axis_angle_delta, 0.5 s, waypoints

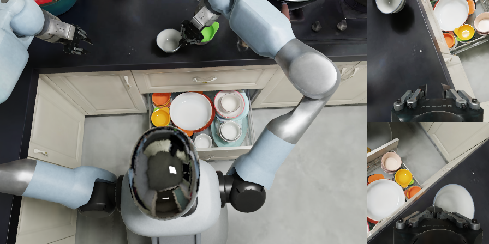R 547 -41 838, 4 44 -90, 59 71 37, 2. L 513 285 895, 33 -21 -92, -87 32 -38, 29. Camera -28 -30 1645, 31 -2 -95, -4 -100 0

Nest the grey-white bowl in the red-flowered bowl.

right position: -12.0 -1.2 -0.1; rotation: 0.08 0.28 0.96 1.0; gripper: 0.0
left position: 0.0 0.0 0.0; gripper: 3.0
